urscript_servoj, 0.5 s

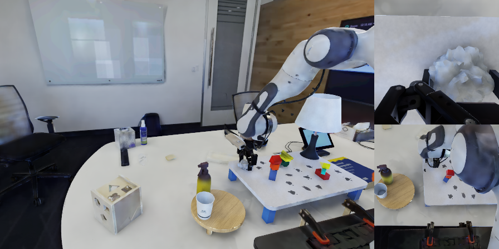R joints 5 48 -2 -106 0 153 93, 617 39 108, -2 -1 -100, 100 0 -2, 77. Camera -146 612 662, 90 -28 -34, -29 -96 3
servoj([0.0940, 0.8341, -0.0312, -1.8487, -0.0046, 2.6666, 1.6244])
rq_move(33)

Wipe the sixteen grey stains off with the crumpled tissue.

servoj([0.0267, 0.8354, -0.0286, -1.8516, 0.0078, 2.6386, 1.5704])
rq_move(148)
